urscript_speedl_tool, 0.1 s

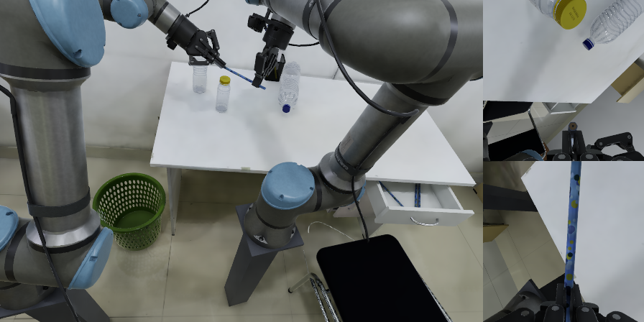R 124 509 753, -28 87 -42, 47 50 73, 7. L 10 500 816, 84 53 -12, 46 -57 68, 5. Camera 1478, 11 76 64, 99 -15 0

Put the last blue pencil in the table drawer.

speedl(in_tool([0.001, 0.001, 0.005, 0.00, 0.00, 0.00]), a=5) # right
rq_move(255) # right
speedl(in_tool([0.005, -0.001, 0.002, 0.00, 0.00, 0.00]), a=5) # left
rq_move(201) # left
